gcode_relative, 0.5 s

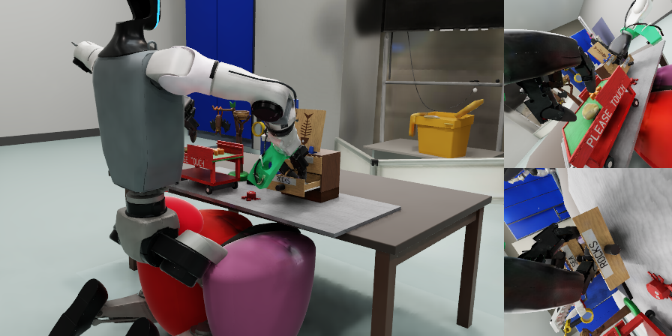R 368 -142 74, 64 -33 -69, 20 94 -26, 17, tips 5 74 131, 3 101 124, -42 41 60. L 245 192 158, 49 7 -87, -15 99 0, 51, tips 1 -54 132, -3 -115 128, -42 -40 59. Camera -521 -933 352, 66 72 -20, 74 -67 0

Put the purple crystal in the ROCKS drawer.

T1 G91 G1 X-16.0 Y11.6 Z21.7 A-0.3 B0.3 C-0.2 S24.6
T1 M100 (thumb) -0.2 -0.9 0.3
T2 G91 G1 X0.0 Y0.0 Z0.0 A0.0 B0.0 C0.0 S57.2
